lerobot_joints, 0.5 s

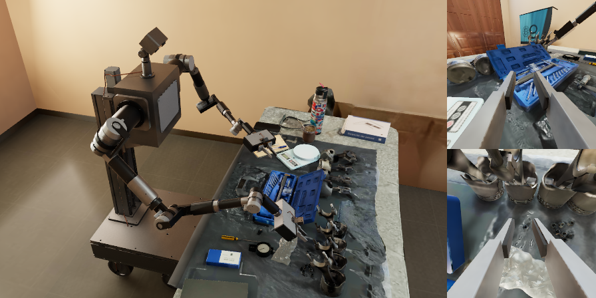R joints 143 -77 -99 -61 22 69 -9, 857 -342 88, 68 12 -72, 18 -98 0, 22. L joints -95 -60 140 -109 25 12 -49, 639 154 113, 72 -67 -17, -68 -73 0, 23. Torso joints 465. Base. Head 0 43. Camera 859 -1540 1304, -23 79 -56, 96 27 0
{"right_j1.pos": 142.7, "right_j2.pos": -77.4, "right_j3.pos": -98.8, "right_j4.pos": -60.7, "right_j5.pos": 22.3, "right_j6.pos": 69.0, "right_j7.pos": -8.6, "right_grip.pos": 27, "left_j1.pos": -95.4, "left_j2.pos": -60.0, "left_j3.pos": 139.9, "left_j4.pos": -108.8, "left_j5.pos": 24.9, "left_j6.pos": 12.2, "left_j7.pos": -48.9, "left_grip.pos": 28, "t1.pos": 464.9, "forward.pos": 0.0, "left.pos": 0.0, "turn_left.pos": 0.0, "pan.pos": 0.0, "tilt.pos": 43.0}

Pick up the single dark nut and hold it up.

{"right_j1.pos": 142.7, "right_j2.pos": -77.0, "right_j3.pos": -102.5, "right_j4.pos": -52.9, "right_j5.pos": 24.5, "right_j6.pos": 59.7, "right_j7.pos": -8.4, "right_grip.pos": 27, "left_j1.pos": -95.4, "left_j2.pos": -60.0, "left_j3.pos": 139.9, "left_j4.pos": -108.8, "left_j5.pos": 24.9, "left_j6.pos": 12.2, "left_j7.pos": -48.9, "left_grip.pos": 28, "t1.pos": 464.9, "forward.pos": 0.0, "left.pos": 0.0, "turn_left.pos": 0.0, "pan.pos": 0.0, "tilt.pos": 42.9}
